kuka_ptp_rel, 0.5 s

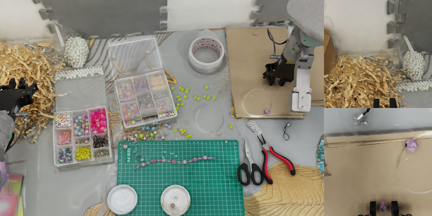R joints 86 24 -123 -45 -22 -54 37, 531 -273 20, 0 0 -100, 16 99 0, 21. L joints 9 53 -3 -115 -65 37 23, 506 353 162, 87 -1 -50, -1 -100 -1, 13. Camera 114 73 859, 40 -4 -92, -10 -100 0

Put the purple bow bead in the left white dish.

R: PTP_REL {A1 -0.36, A2 -0.32, A3 0.03, A4 0.58, A5 -0.32, A6 -0.04, A7 -0.40}
R: GRIP(2.6)
L: GRIP(13.8)
